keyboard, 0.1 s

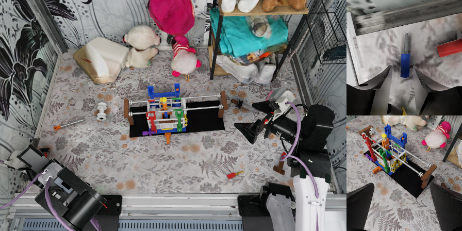R 200 671 373, -72 15 67, 68 0 73, 89. L -531 942 272, -69 71 17, 23 -1 97, 32. Camera 963, -3 87 49, 100 3 0

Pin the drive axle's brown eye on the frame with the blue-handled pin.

-
